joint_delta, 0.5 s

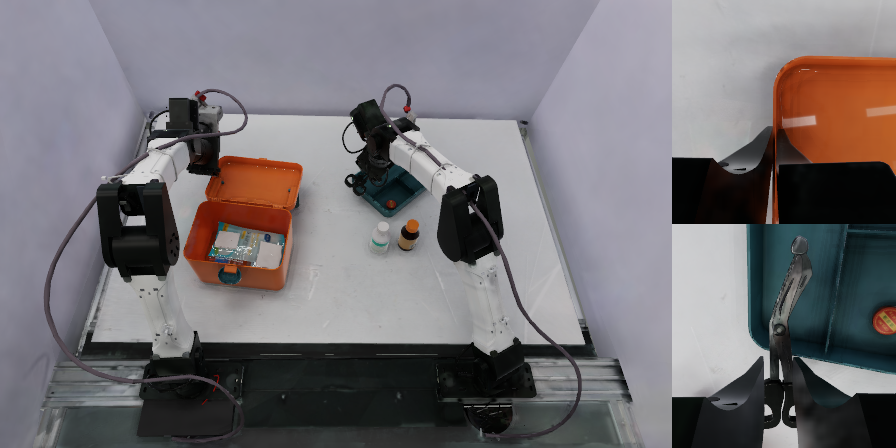R joints 27 134 120 -53 20 72, 496 -81 90, 50 -13 -86, -68 -68 -28, 16. L joints 3 113 89 -29 8 5, 486 309 105, 59 -11 -80, -10 -99 6, 2. Camera -185 39 940, 52 -3 -85, -1 -100 3

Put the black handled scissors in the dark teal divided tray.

R435600639486481464485 L500500500500500500498
